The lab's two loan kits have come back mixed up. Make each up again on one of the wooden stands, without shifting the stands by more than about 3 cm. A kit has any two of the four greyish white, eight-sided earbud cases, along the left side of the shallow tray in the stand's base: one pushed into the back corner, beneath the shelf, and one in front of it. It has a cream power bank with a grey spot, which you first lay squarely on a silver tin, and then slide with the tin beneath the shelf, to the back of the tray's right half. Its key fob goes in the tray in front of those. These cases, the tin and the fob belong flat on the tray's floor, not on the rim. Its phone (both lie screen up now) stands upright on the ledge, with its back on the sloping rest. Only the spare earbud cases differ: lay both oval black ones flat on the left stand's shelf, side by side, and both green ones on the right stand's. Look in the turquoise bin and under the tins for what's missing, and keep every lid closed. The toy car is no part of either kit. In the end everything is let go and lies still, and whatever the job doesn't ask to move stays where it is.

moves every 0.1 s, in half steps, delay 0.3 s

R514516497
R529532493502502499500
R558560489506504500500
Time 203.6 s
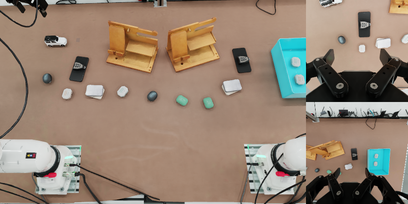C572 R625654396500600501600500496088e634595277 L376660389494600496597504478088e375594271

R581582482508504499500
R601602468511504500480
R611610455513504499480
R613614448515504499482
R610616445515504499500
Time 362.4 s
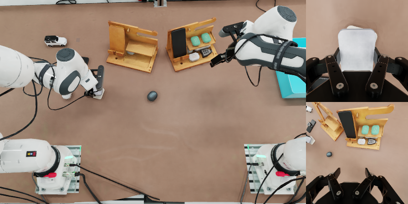C572 R568710359469595508587525542088e627592256 L412753346501600499496499400063e381597282

L664482587513516499490
L668508592510516498490
L672530597509516496490
L669552601509516496490
L664566605507514497490
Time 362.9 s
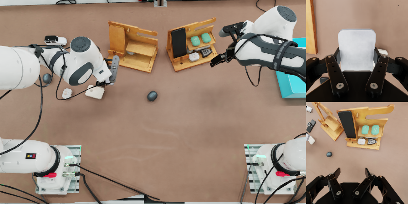C572 R568710359469595508587525542088e627592256 L434738356500600510484510402063e385596277

L638582604506510498490
L612594603506508500490
L573594590
L543588578
L522568558
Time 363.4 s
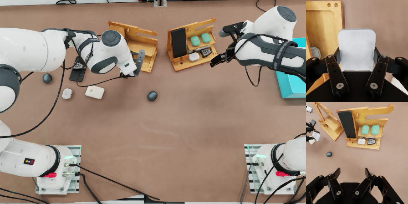C572 R568710359469595508587525542088e627592256 L463741370505599515473516405063e392605294

L512546543
L507532529
L505524524505498502490
L503522520505498502490
L503524518
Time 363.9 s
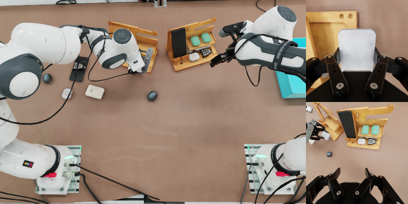C572 R568710359469595508587525542088e627592256 L470751378506599515472516405063e397615306

L504524516
L504522511
L505516509
L504506505
L501498504
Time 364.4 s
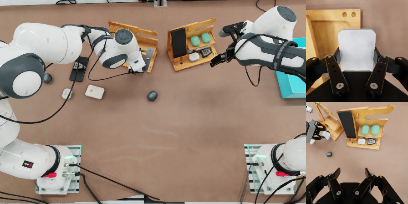C572 R568710359469595508587525542088e627592256 L470752380505598517472517406063e397616306

L501494502
L497492499
L497494497
L497494497
L497496497
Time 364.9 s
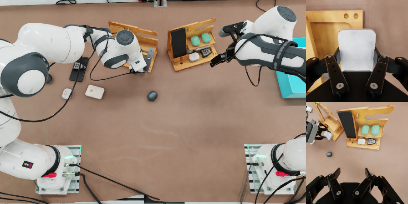C572 R568710359469595508587525542088e627592256 L471754381505598517472518406063e398618308

L496496495
L494496496
L496496495
L496496495
L496496495
L496498495
L496498495
L497500497
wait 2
